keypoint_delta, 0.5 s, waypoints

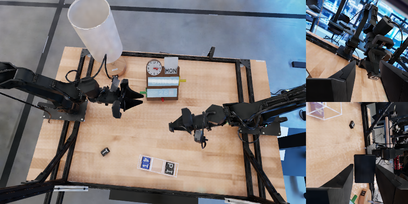R 90 709 146, -90 42 -11, -43 -89 15, 25. L -47 637 239, 100 0 -8, -7 -49 -87, 31. Camera 905, 0 94 34, 100 0 0

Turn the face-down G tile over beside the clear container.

R504488518475450513502494510 L500500500500498496500503504
